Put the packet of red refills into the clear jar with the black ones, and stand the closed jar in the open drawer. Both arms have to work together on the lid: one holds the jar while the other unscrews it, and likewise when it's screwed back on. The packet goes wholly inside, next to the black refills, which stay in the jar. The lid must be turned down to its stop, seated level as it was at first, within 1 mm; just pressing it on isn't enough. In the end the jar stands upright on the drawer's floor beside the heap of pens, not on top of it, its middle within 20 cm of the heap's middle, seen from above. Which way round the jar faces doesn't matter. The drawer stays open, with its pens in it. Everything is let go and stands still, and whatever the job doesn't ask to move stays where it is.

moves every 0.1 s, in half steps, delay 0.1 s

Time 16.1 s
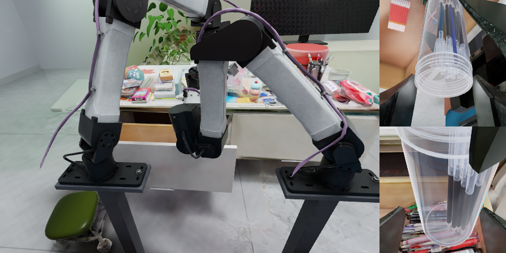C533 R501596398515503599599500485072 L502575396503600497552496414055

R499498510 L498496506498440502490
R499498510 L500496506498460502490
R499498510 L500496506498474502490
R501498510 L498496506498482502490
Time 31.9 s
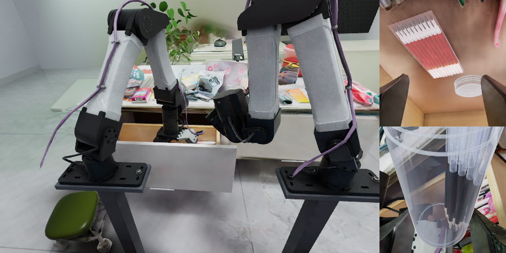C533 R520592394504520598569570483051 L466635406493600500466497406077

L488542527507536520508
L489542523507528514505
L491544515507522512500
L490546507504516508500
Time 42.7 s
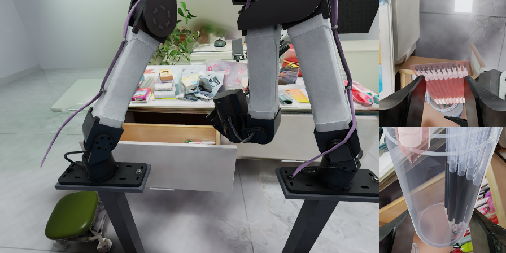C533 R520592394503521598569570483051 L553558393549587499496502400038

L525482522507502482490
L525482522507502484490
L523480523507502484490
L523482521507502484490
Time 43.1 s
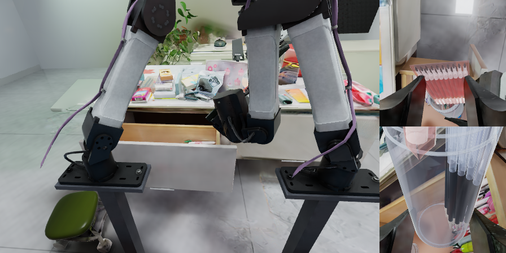C533 R520592394504521598569570483051 L553559393550587500496502400038

L523482521505502484490
L521482517505502486490
L519480511503502488490
L514484503503504492490
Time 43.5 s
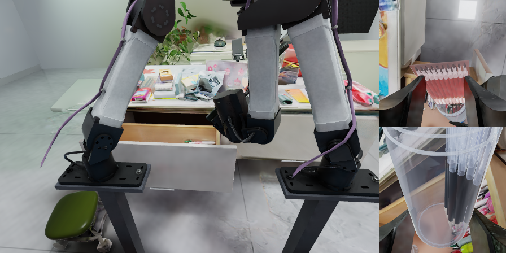C533 R520592394504520598570570483051 L555558396553585502497504400038

L510486499502504494490
L508488497
L504490498
L502492500
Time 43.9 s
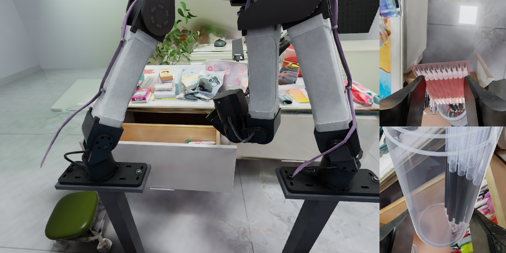C533 R520592394504520598570570483051 L556557396555583501496504400037

L502492500
L502494500
L502494500
hold
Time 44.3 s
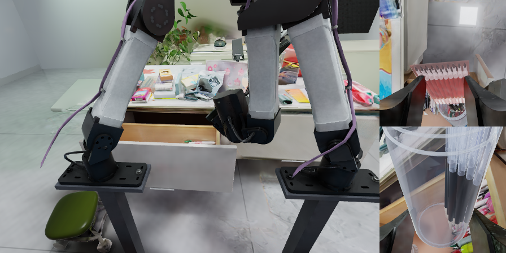C533 R520592394504520598570570483051 L556557396556583501496505400037

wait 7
L494508500
L492514501498498504490
L492516499
L488522499496498506490
L486526499495498508490
L484528499495498508490
L482532499495498508490
L478538499493496510490
L478540499493496510490
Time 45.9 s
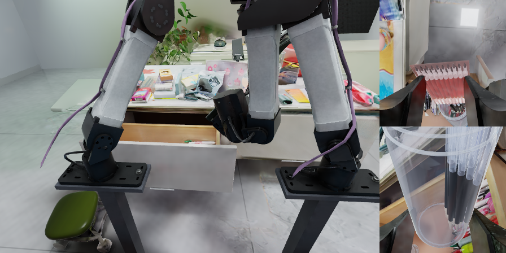C533 R520592394504520598569570483051 L556557396556583502496505400037

L476540500493496510490
L474540500493496510490
L476536500493496510490
L478534501495496510490
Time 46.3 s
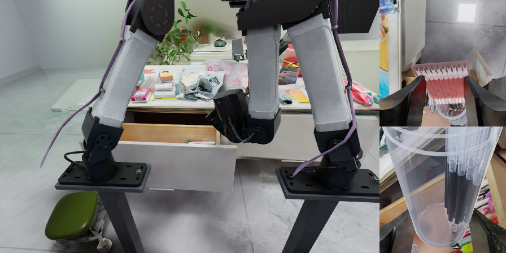C533 R520592394504520598569570483051 L554559396554584500496503400037

L478534501495496510490
L478534499493496510490
L474530500495496508490
L474522500496496504490
L474516498498498502490
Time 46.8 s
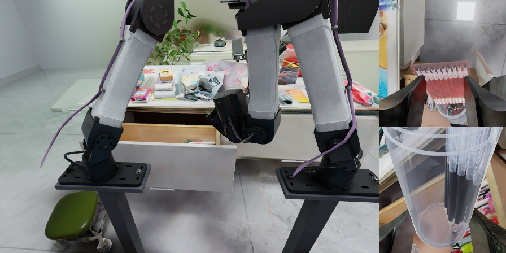C533 R520592394504520598569570483051 L553561396552585500497502400037

L482504501502498498490
L484508501
L482518501500498498490
L482524501
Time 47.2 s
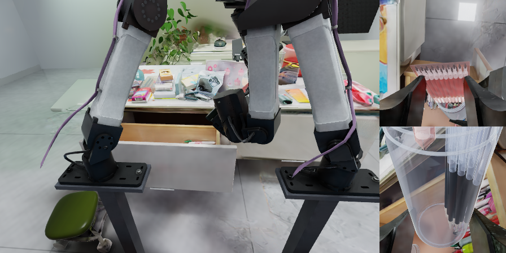C533 R520592394504520598569570483051 L551559395555584502497504400037

L480530499498498500490
L480530499
L484530499
L484528499498500498490
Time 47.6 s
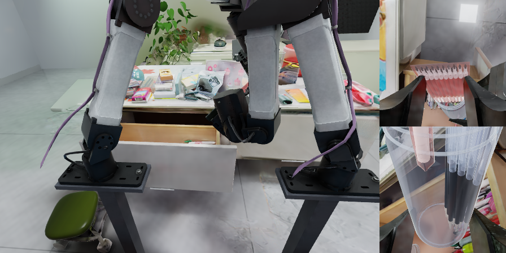C533 R520592394503520598569570483051 L549560395555583503498505400037

L484530499
L484528499
L486528501
L486530499500500498490
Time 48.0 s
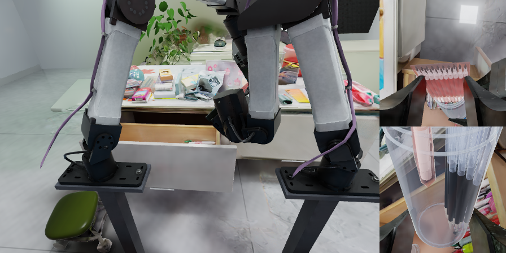C533 R520592394503520598569570483051 L547562395556583503498505400037

L484530499
L484532499
L488530501
L486534501
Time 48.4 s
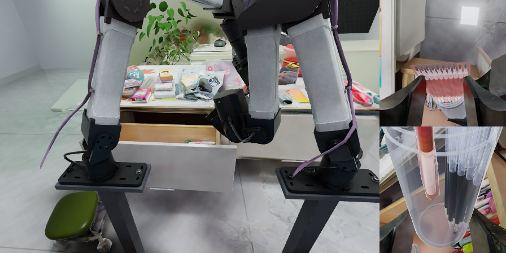C533 R520592394503520598569570483051 L545564395557582503498505400037

L488534501
L486534501
L486532501
L486532499
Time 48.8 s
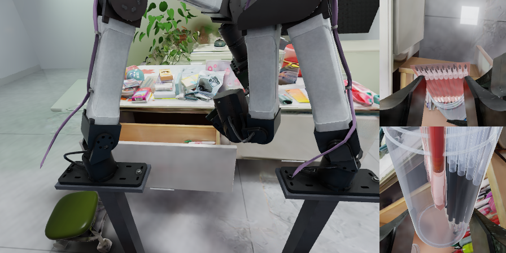C533 R520592394503520598569570483051 L544566394557582503498505400037

L486532499
L486532499496502500490
L486534501
L484534501
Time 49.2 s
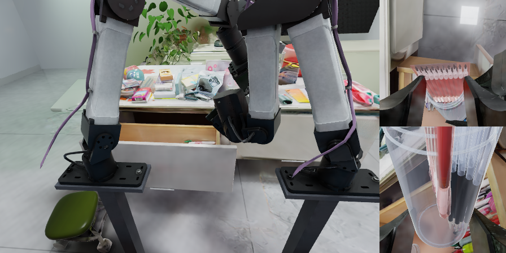C533 R520592394503520598569570483051 L543568394557582502497505400037

L484536499
L488530497
L492522499
L494518498
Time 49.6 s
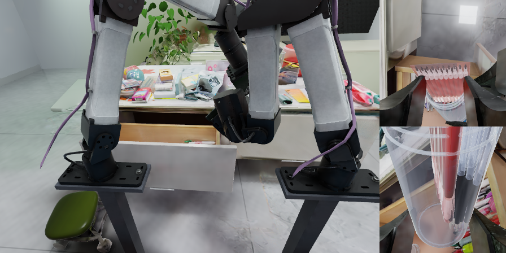C533 R520592394503520598569570483051 L542570394557582502497505400037

L492520499
L492520499
L490520497
L492518499
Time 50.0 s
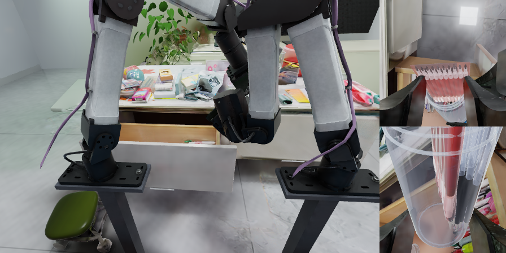C533 R520592394503520598569570483051 L541571394557582502497504400037

L496510498
L496508500
L496506498
L496506498
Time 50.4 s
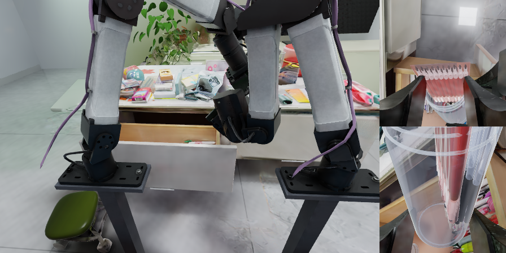C533 R520592394504521598569570483051 L541572394558582502497504400037

L496506498
L496506498
L496506498
L496504498
L496504498
L496504498
L496504498
L496504498
L496504498
L496504498
L496504498
L496504498
L496504498
L496504498
L496504498498500504519
L496504498498498504519
L498504498500498502515
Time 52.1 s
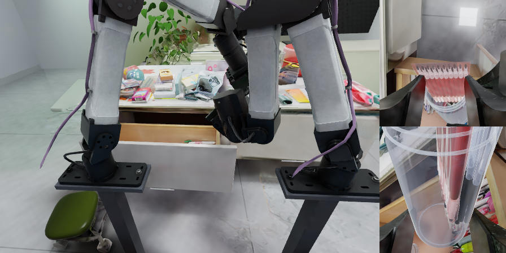C533 R520592394503521598570570483051 L541572395558581502497505400053

L498504494
L498504494
L498504494
L498504496
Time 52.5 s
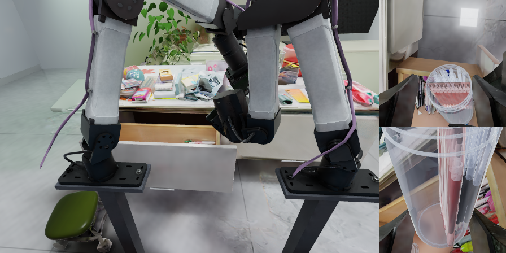C533 R520592394503521598570570483051 L541572395558581502497505400054

L490494501
L484484503
L468460506
L454436507498500504500
L455432511
L453426525506502500500
R496500500 L447428525510506499500
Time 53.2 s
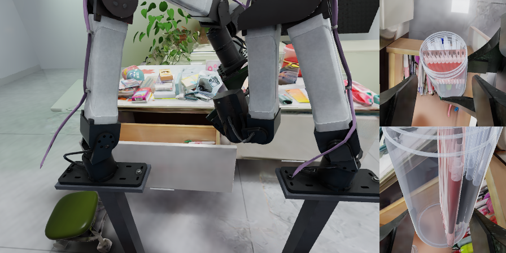C533 R521592394505520598570570482051 L532568395551586499499499400054

R496500500 L435434524510508501500
R496500500 L453442523510508497500
R496500500 L451456521510508499500
R496500500 L445468520508510503500
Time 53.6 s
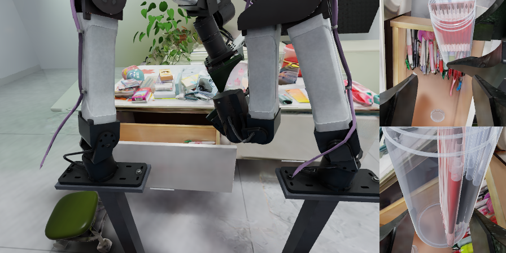C533 R521592394505520598569570482051 L521564396546589499499499400054

R496500500 L431476520508510507500
L443480518508508505500
R496502500 L437488514508508507500
L429492515509508511500
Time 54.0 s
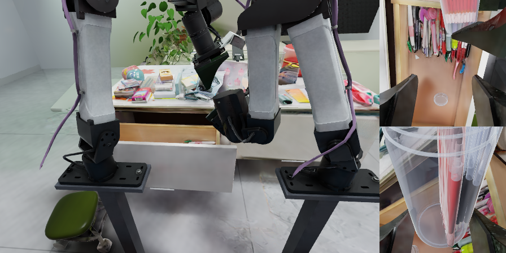C533 R520592394504520598569570483051 L511562398542591498497499400054

L415496517507508514500
L433492518509508509500
L431492516509510511500
L429494515509510513500
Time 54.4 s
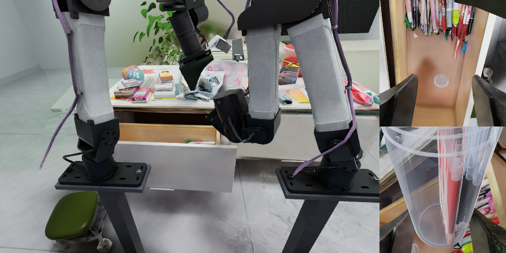C533 R520592394503520598569570483051 L498563399534594497496498400054

L415496517507510516500
L429494517507508512500
L429494517507508514500
L425496515507510514500
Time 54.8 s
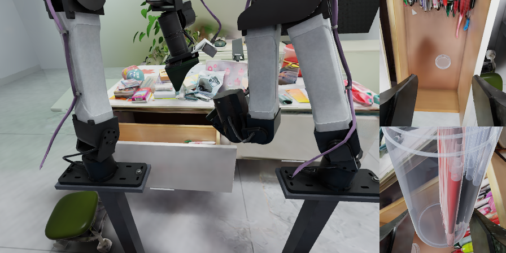C533 R520592394503520598569570483051 L487564400527596496495497400054

L413498516507510518500
L427496513507508514500
R498502500500500496490 L429500513507510514500
R496502502 L425502513507510516500
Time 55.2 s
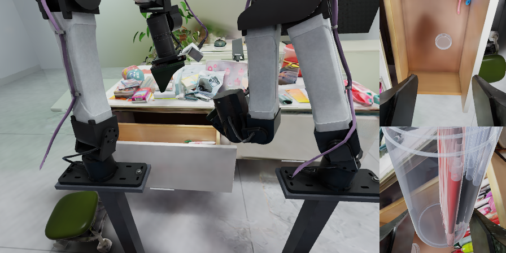C533 R520592394503520598569570483051 L475565401520598496494497400054

R494502502499500492490 L411508516507510518500
R494502502499500492490 L429504517507510516500
R492506501499502484490 L431512516507510514500
R490510501500502476490 L431522516507510514500
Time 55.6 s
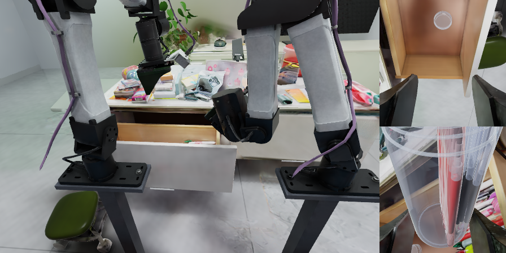C533 R519591395503519598569571484051 L463568402512599495492496400054

R490512501500502470490 L421534517507508516500
R496518496498502470490 L440524526511508511500
R496526492498502464490 L450534535515510509500
R494528492497504458490 L456546541516510507500
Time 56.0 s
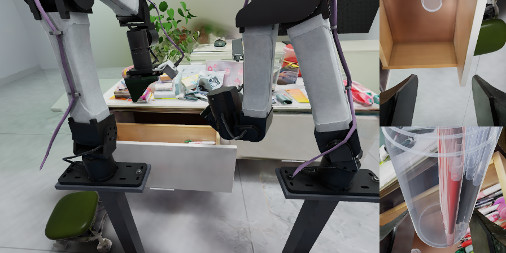C533 R516589397505516599573567485051 L452574400506599491492491401054

R488528495497504454490 L450564539515508509500
R494524494497504460490 L461550543516508507500
R498526494497504458490 L471560546516508505500
R499530492497504454490 L477574544514508505500
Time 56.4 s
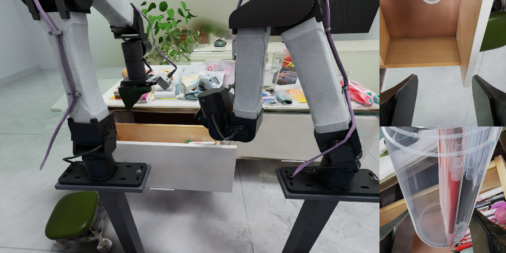C533 R512590398507514599581557486051 L446581400502600493490493401054

R492530493497504452490 L474592540510506505500
R494526492497502458490 L478576539510504503500
R496526492497504458490 L483574545514504501500
R497526492497504456490 L487578545516504501500
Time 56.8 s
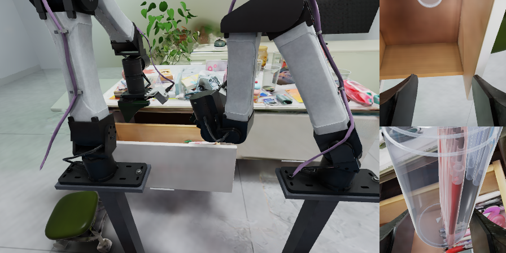C533 R509591398509512599588546486051 L443593400501600492490492401054

R490526495499504454490 L486592539512504501500
R494522492499502458490 L488578537512504501500
R494522492499504458490 L487576541514504501500
R492516493499504460490 L487580543516504501500
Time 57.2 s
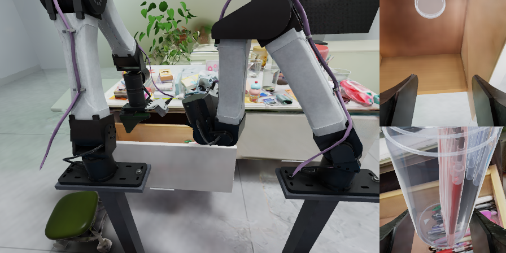C533 R507593399511510599594531486051 L441605401501600492489492401054

R484512497501504460490 L484594539512504501500
R488512495502502466490 L486578535512504501500
R490514493502504464490 L488576535514504501514
R490514493502504462490 L490578535514504501514
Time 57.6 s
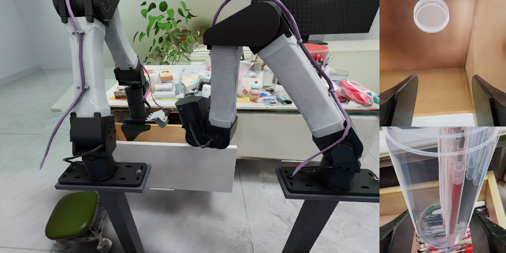C533 R504594400513507599597518486051 L440617401501600492489492401059

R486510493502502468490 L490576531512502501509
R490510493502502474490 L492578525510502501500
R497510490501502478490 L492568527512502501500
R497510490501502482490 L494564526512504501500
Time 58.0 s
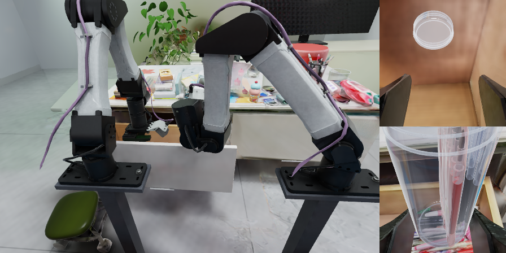C533 R502595401514503599599507485051 L439628401501600492489492401068

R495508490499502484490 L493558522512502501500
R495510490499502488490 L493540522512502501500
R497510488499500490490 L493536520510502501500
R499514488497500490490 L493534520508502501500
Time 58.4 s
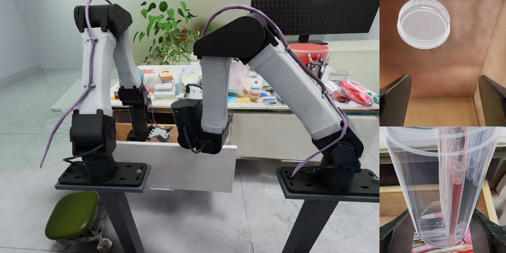C533 R501594401515502599599505485051 L439634402502600494489494401068

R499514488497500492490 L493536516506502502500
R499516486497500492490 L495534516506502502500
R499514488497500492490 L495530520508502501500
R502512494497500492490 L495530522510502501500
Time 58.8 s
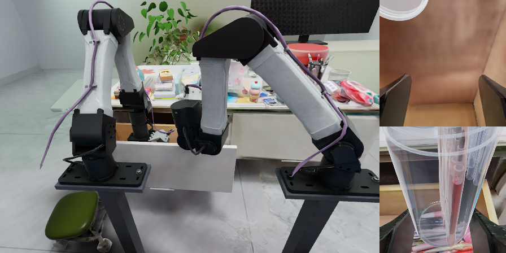C533 R501595399515502599599503485051 L439637401501600493489494401068

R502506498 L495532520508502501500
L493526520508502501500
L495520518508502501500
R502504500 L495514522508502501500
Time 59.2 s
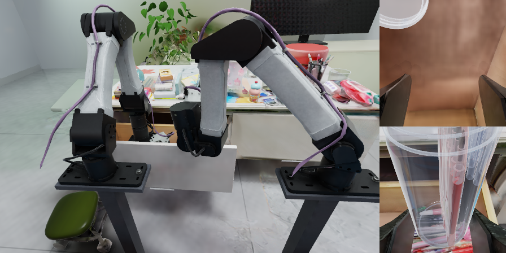C533 R501595399515502599599502485051 L439640401502600494489494401068

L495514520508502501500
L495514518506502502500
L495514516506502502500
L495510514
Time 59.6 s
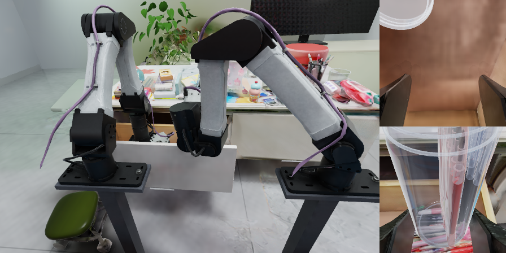C533 R501596399515503599599501485051 L439641401501600495489495401068

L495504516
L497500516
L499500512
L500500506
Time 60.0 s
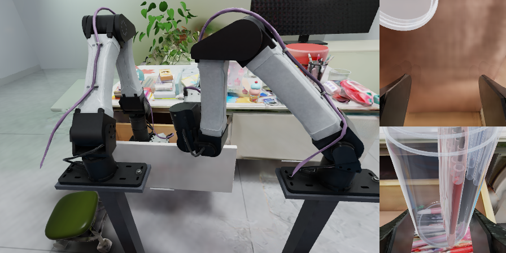C533 R501596399515503599599501485051 L439641403501600497488497401068

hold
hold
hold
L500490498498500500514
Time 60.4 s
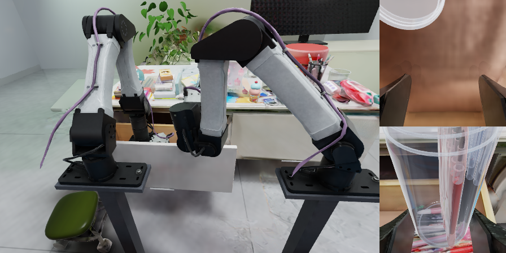C533 R501596399515503599599501485051 L439641404501600498488498401068

L500480498498500500514
L522472503502502500509
L542464505504506500500
L559470506506506500500
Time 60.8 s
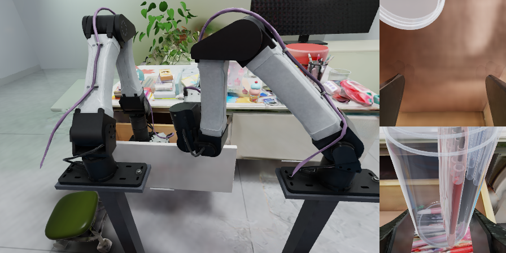C533 R501596399515503599599501485051 L439641404501600498487498401081

L568478506506506500500
L560488500
L546492503506496500500
L530492506506494500500
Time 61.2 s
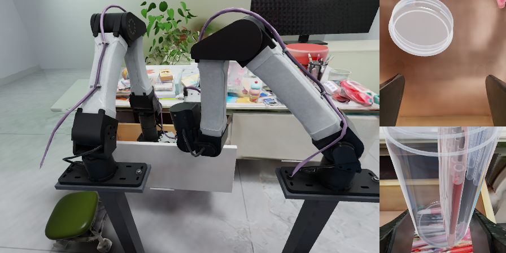C533 R501596399515503599599501485051 L449640405500600500481500402081

L527496508506494498500
L527496510506496498500
L529498510506498498500
L531500508
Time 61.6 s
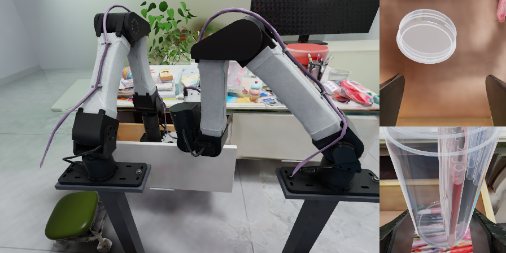C533 R501596399515503599599501485051 L451640405501600501481502402081

L528502506
L528504504504498500500
L526504504
L520502503
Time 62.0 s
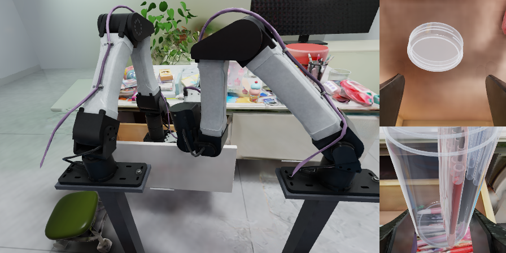C533 R501596399515503599599501485051 L454640406501600503479503402081

L514500503
L510500503502494498500
L510500501
L508500501
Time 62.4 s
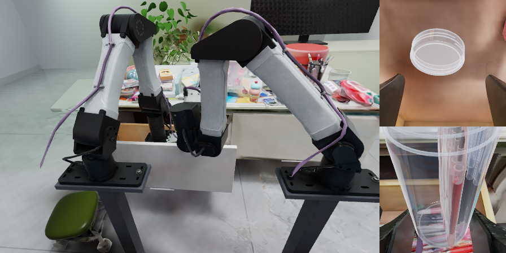C533 R501596399515503599599501485051 L455640406501600503481503402081

L506500500
L504500500
hold
hold
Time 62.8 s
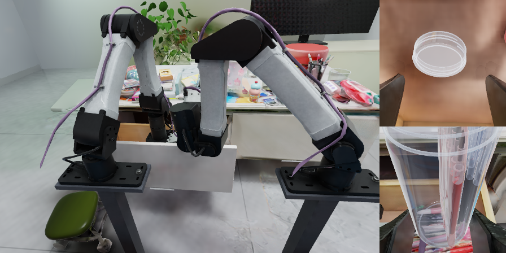C533 R501596399515503599599501485051 L456640406501600504482504402081

L506516500498514500496
L510534501494526500500
L508536501496524500500
L506528502498520500500
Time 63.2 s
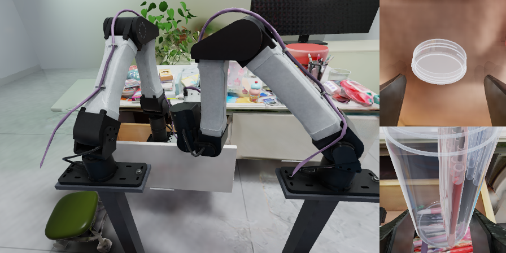C533 R501596399515503599599501485051 L456644406500600502478502402078

L504510504500514500493
L504502506500510498493
L502500504500508500500
L502500502500508500500
